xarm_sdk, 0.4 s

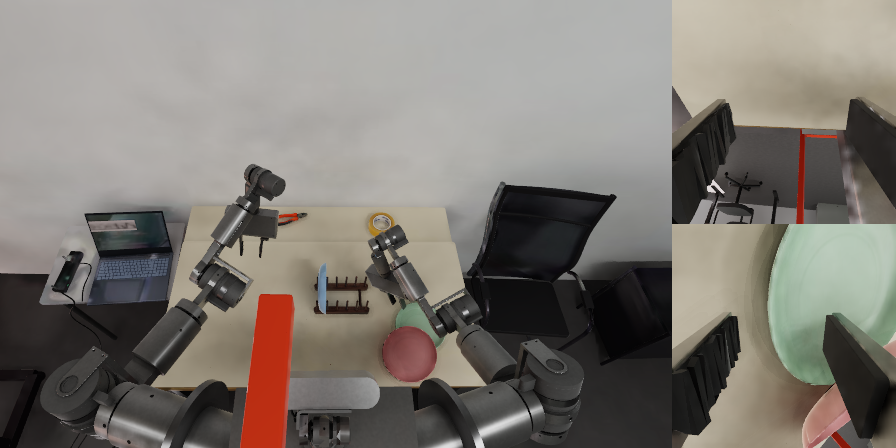R 445 -281 77, -32 -38 -87, -56 -66 50, 41. L 536 248 306, -38 12 -92, -6 -99 -11, 56. Camera -131 -3 1478, 56 -3 -83, -1 -100 2
right.set_servo_cartesian([444.9, -280.5, 76.5, 150.1, 0.1, -40.2])
right.set_gripper_position(366)
left.set_servo_cartesian([535.9, 248.0, 305.9, -173.2, 22.6, -0.6])
left.set_gripper_position(495)

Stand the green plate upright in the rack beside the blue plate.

right.set_servo_cartesian([442.0, -283.3, 59.8, 150.0, 0.1, -40.4])
right.set_gripper_position(222)
left.set_servo_cartesian([535.8, 247.8, 306.1, -173.2, 22.6, -0.5])
left.set_gripper_position(489)
